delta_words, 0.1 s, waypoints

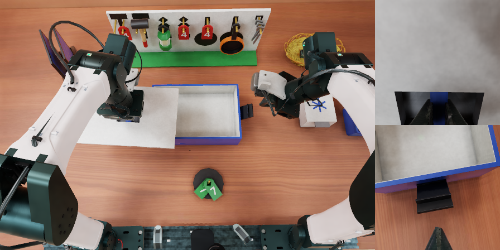R 195 679 284, -49 87 8, 18 1 98, 0. L -162 671 253, 0 100 2, 100 0 -6, 12. Camera 795, -1 95 32, 100 1 0

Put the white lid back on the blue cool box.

R away 1 tipaway 0 L right 126 up 7 away 25 tipnear 2 ccw 5 close 12
